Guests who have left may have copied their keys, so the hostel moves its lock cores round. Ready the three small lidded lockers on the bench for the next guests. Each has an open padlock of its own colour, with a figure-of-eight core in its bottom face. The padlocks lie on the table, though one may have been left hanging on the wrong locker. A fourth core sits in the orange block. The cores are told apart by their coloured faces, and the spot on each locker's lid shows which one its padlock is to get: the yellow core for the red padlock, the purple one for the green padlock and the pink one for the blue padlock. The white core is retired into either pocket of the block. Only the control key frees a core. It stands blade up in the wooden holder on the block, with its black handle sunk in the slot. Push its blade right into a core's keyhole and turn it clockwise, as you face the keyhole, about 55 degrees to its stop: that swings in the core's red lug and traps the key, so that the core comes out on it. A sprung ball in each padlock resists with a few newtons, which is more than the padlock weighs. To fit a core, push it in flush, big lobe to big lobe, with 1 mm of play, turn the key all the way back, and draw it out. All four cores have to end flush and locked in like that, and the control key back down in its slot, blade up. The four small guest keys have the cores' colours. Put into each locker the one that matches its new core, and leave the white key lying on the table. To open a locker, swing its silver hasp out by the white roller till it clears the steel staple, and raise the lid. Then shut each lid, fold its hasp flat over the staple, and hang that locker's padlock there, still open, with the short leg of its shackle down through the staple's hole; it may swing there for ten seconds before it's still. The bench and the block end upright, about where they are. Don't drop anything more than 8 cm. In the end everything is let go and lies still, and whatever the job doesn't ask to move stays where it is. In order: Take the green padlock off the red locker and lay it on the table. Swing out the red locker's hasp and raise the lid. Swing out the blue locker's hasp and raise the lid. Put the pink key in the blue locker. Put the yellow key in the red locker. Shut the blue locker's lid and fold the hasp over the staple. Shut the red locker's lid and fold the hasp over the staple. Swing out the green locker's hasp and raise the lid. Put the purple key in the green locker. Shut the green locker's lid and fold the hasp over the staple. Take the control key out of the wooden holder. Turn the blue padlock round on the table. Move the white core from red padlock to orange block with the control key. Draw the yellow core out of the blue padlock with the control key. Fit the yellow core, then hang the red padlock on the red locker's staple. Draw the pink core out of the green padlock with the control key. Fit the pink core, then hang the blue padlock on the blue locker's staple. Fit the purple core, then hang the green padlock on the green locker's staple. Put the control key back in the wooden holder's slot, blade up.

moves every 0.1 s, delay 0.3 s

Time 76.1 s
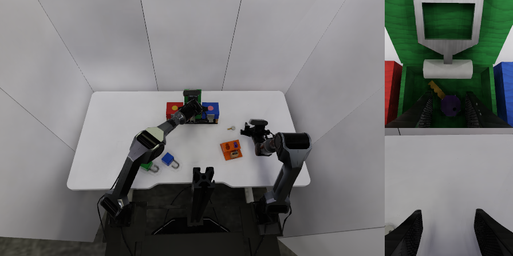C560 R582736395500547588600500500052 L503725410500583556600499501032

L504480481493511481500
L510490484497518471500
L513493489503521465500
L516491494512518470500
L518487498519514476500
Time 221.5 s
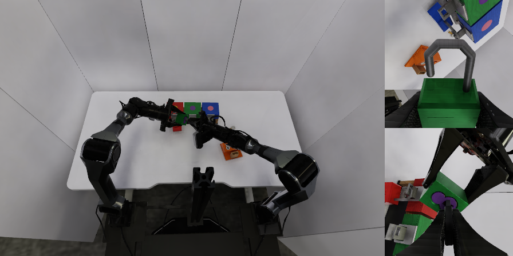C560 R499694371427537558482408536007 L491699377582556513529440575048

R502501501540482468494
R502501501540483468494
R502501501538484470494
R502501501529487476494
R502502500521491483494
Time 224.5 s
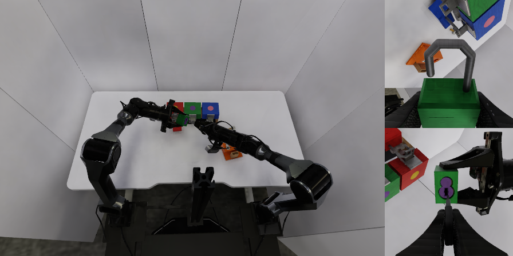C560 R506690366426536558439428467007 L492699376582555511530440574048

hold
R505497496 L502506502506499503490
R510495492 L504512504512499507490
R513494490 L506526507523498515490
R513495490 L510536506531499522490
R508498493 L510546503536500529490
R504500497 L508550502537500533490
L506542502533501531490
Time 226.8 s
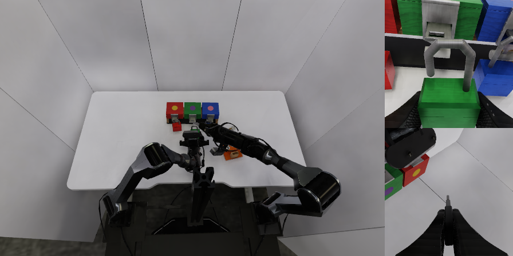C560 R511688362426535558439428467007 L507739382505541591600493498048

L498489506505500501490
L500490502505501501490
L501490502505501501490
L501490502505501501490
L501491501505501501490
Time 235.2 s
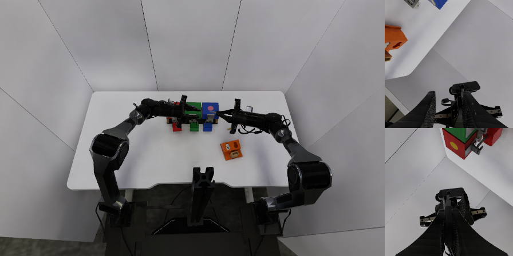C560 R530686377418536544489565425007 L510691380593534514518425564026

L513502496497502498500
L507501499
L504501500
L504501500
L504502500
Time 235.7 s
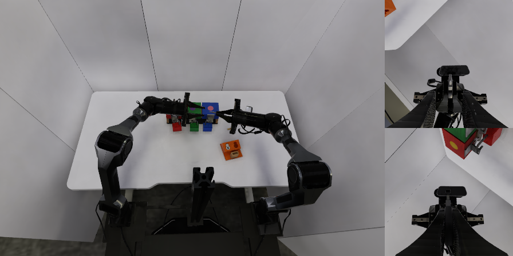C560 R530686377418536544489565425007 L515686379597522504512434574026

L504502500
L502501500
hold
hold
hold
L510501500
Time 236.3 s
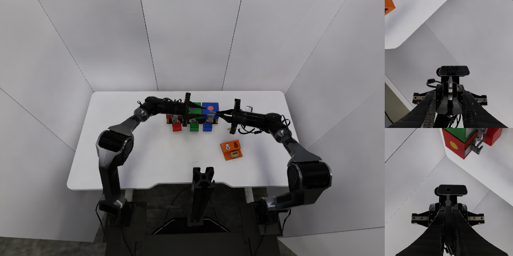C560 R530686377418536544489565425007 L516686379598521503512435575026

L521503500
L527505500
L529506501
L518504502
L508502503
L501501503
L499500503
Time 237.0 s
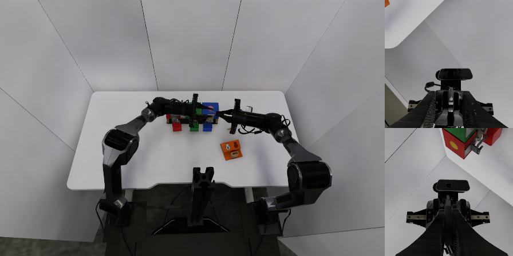C560 R530686377418536544489565425007 L524688379598521502512435575026

L499501502
L499501502
L499501502500499500474
L499501501500499500474
L499501501500500500488
hold
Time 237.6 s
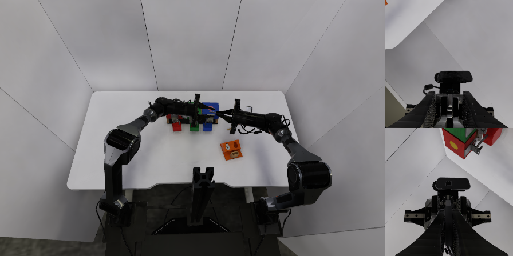C560 R530686377418536544489565425007 L526688379598521503512435575026

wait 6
R500500500500500500524
R500500500500500500524
R500500500500500500517
L500498499
L500497499
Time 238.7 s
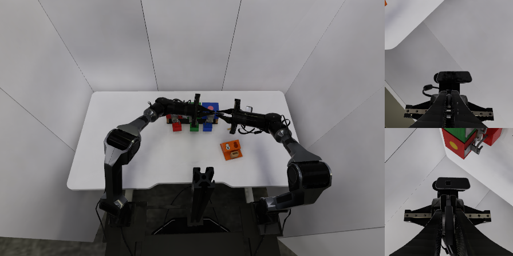C560 R530686377418536544489565425020 L526688379598521503512435575004

L500498499
L500498499
R509496495 L500498499
R518492490 L500498499
R525484486
R526476483
R516458486
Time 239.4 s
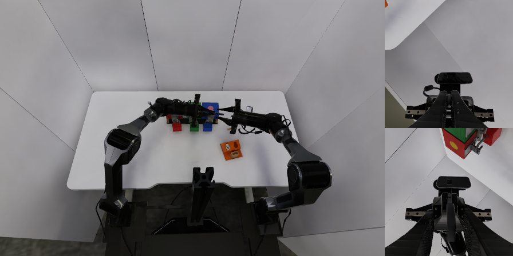C560 R531686376418536544488565425029 L526689379598521503512435576004

R505441492500499500500
R500442496
R499452497
R500473497
R501486498
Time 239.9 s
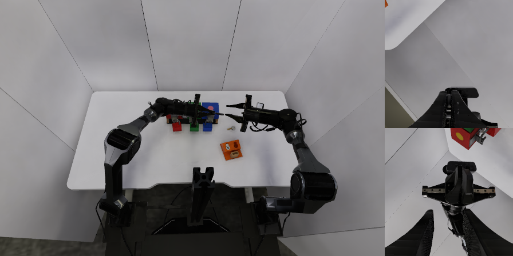C560 R538674373417535543489565425029 L526689379598521503512435575004

R501493498 L504503497506503502496
R501495499 L507506494512506504496
R500494499 L514512489524512508496
R500494499 L521519484532517511496
R501495499 L526526480539520513496
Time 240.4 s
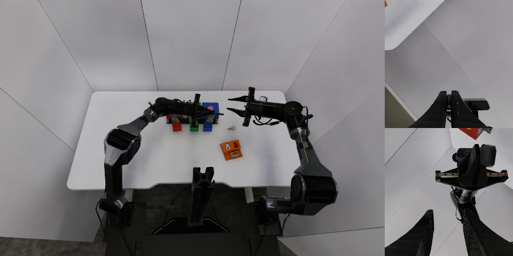C560 R538664373417535543488564424029 L526688379598521503513433573004

R501496499 L528530480543521514496
L529531481546521513496
L529531482547521513496
L529532481547521513496
L530532480547520513496
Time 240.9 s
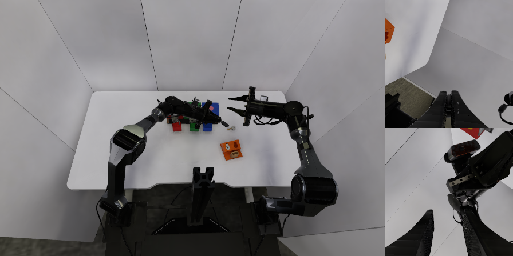C560 R538663372417535543488565425029 L534694372593536492537412529004

L529533480548520513496
L528532481548520513496
L525531483547520513496
L523532483547520514496
L521531485547521514496
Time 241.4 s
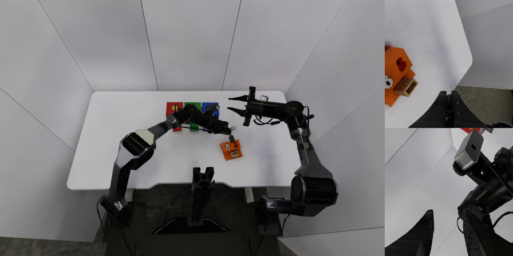C560 R538662372417535544488565425029 L546704362582557494550424459004

L521528486546522513496
L519526490541520511496
L517524493535518509496
L510527499522511505496
L505529503512505502496
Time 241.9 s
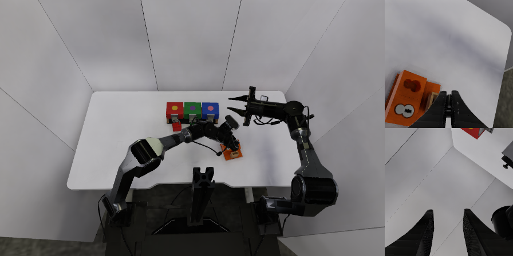C560 R538662372417535544488565425029 L555713354570570510537475410004

L502522504505501501496
L502514504
L502506503
L502503503
L502503503501498498496
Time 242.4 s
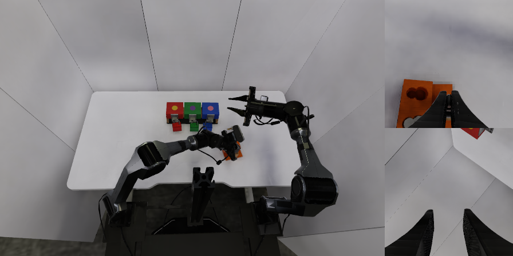C560 R538662372417535544488565425029 L558722352567572516524500403004

L502503503
L502504502
L501503501
L500502500
hold
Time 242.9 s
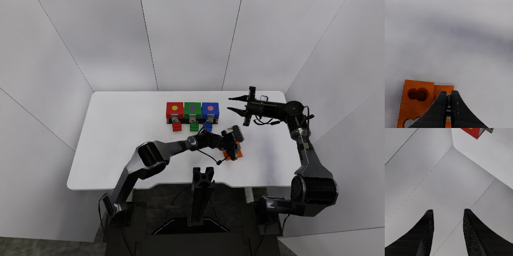C560 R538662372417535544488565425029 L558722353568571518525500403004

hold
hold
hold
L500501500
L500502500
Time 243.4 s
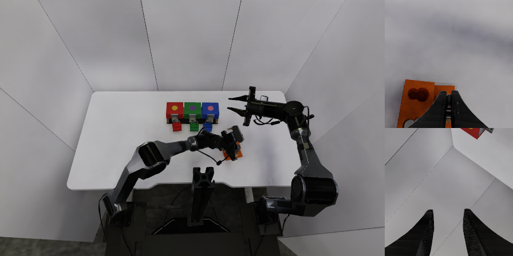C560 R538662372417535544488565425029 L558723353568571518526500403004

L499503500
L499504500
L499504500
L499503501
L499505501
L500507501
L500506502
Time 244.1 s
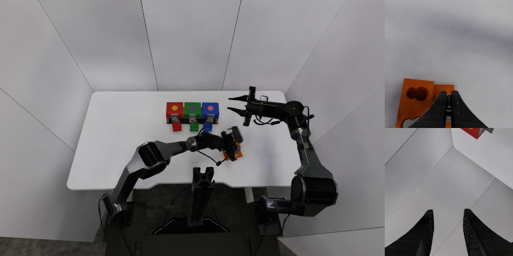C560 R538662372417535544488565425029 L558724353568571518525500403004

L499503502
L499501502
hold
hold
hold
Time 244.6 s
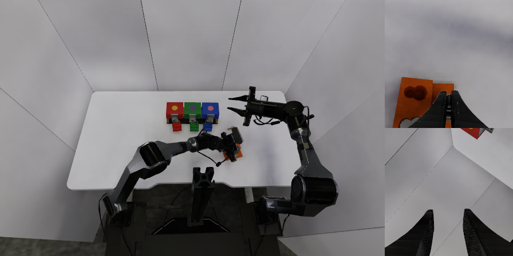C560 R538662372417535544488565425029 L558726353568571518525500403004

L499504502
L499508501
L500511501
L500513500
L500509500
L499506499
L499503500
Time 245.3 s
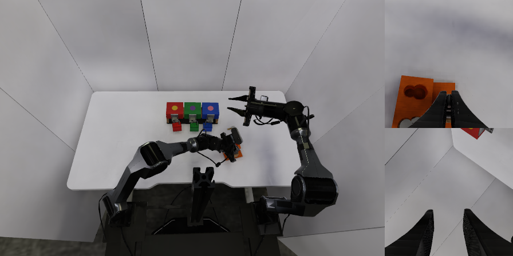C560 R538662372417535544488565425029 L558728353568571518525500403004

hold
hold
L500508500
L500514500
L500519500500500501496
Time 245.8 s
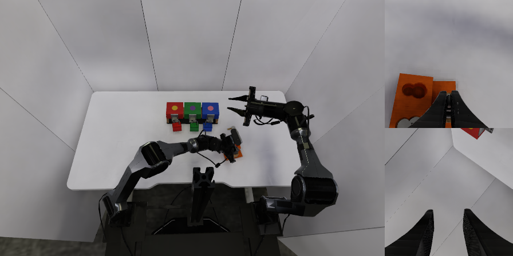C560 R538662372417535544488565425029 L558730353568571518525500403004

L500521500
L500514500
L500507500
hold
hold
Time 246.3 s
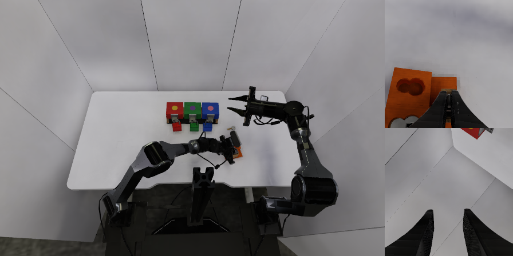C560 R538662372417535544488565425029 L558736353568571518525500403004

hold
hold
L500500500500500500520
L500500500500500500520
L500500500500500500514
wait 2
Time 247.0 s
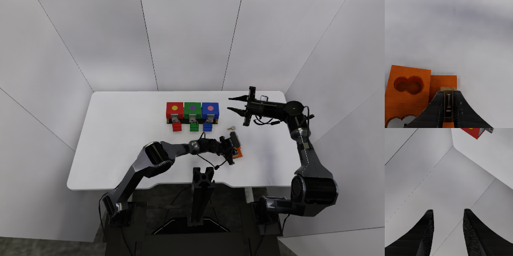C560 R538662372417535544488565425029 L558737353568571518525500403016

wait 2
L497490499
L493480498
L487465496
L483453495
L480448493500501500536
L478448493500501501536
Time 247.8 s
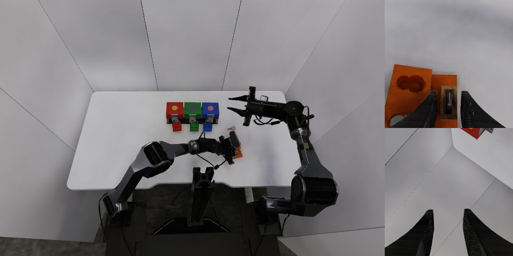C560 R538662372417535544488565425029 L557735353568571518526500403023

L480459493499500501522
L483468494
L489483495
L493493496
L496498498
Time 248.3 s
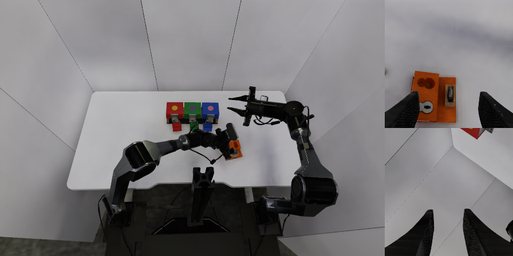C560 R538662372417535544488565425029 L550714352569570519526501403059

L496499498
L497499498
L497499498
L498498499
L499498499
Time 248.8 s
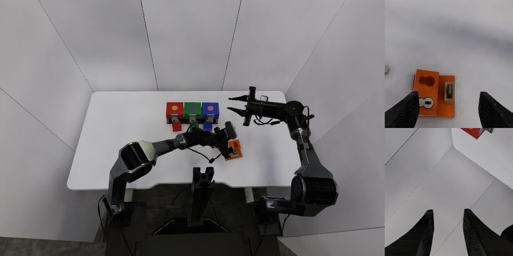C560 R538662372417535544488565425029 L549711351568571519526500403059

hold
hold
hold
hold
hold
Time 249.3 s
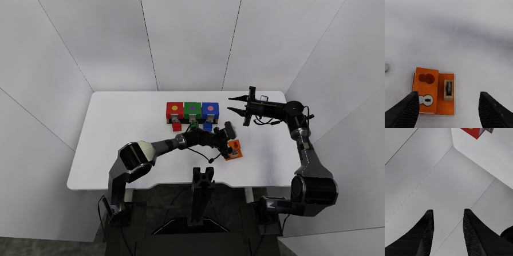C560 R538662372417535544488565425029 L548711351567572518526500403059

hold
hold
hold
hold
hold
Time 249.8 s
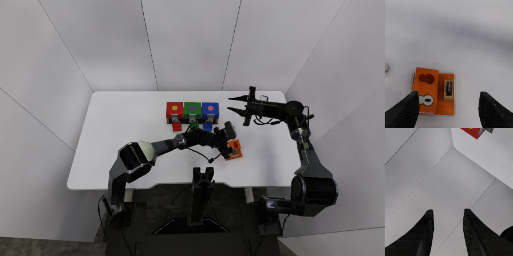C560 R538662372417535544488565425029 L548711351567571518526500403059

hold
hold
hold
hold
hold
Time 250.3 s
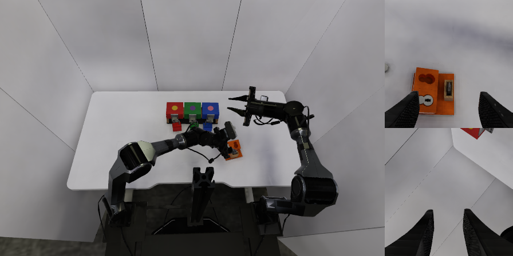C560 R538662372417535544488565425029 L548711351567571518526500403059

done
